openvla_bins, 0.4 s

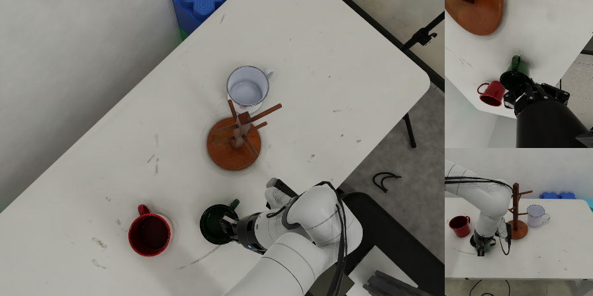R 24 218 831, -36 30 88, 77 63 10, 8. Camera 914, 0 -15 -99

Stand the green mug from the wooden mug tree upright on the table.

128 128 128 129 127 127 107
